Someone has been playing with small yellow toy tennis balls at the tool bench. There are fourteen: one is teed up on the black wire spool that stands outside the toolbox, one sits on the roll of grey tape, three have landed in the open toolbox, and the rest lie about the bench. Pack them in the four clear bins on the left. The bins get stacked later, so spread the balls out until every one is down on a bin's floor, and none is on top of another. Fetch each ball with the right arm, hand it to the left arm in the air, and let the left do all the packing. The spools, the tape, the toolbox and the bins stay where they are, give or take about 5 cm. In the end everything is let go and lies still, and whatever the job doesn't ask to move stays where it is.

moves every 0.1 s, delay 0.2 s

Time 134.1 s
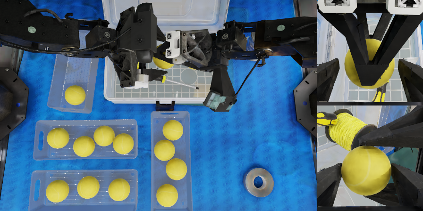C578 R503630300425564514434426486052 L505631300575565512500519402055

L500500501500500500495
L500500500500500500495
L500500501500500500495
L500500500500500500505
R500501499500500500514
R501501499500500500510 L500500501
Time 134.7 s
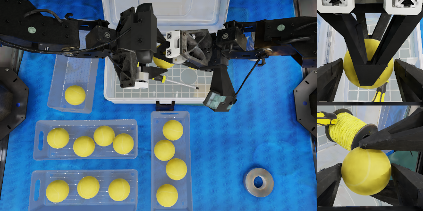C578 R503630300425564514434426486054 L505631300575565512500519402053

R511497500500501497507 L485504504501499501500
R521492500499501495500 L470508507501498503500
R529505506498503484500 L448514513504497510500
R533521514496505473500 L433517521507495515500
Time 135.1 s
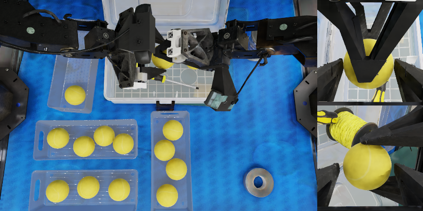C578 R506628300427567514431429487061 L500632301574566513500520402053

R529529519495506467500 L424521525509495522500
R525531519494506465500 L421525527510495527500
R523532517494505464500 L420527528508495530500
R522532516493504464500 L421529528507495531500
